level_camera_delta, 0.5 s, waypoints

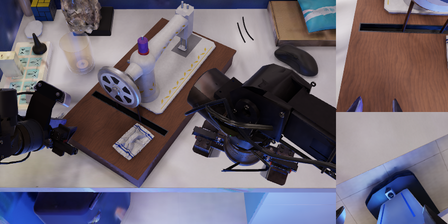R 122 573 289, 10 97 20, 91 -1 -42, 79. L -220 647 411, 41 67 62, 85 -2 -53, 30. Camera 745, -1 82 57, 100 1 0

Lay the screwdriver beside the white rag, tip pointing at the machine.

R500500500500500500501 L406532521491504505499
